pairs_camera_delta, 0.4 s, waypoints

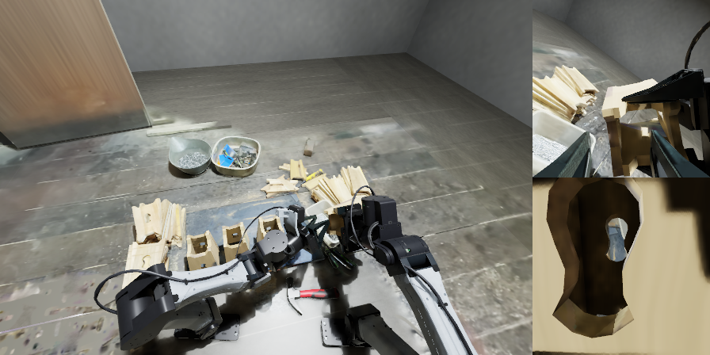R 220 135 678, -21 -5 98, 15 99 8, 80. L 155 129 665, 78 -49 40, 51 13 -85, 49. Camera 862, 2 -67 -75

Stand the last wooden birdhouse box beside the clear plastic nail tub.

R: position x=+6 y=-30 z=-19 rotation rx=+8.3 ry=+1.4 rz=+1.6 grip=-41 | L: grip=+1
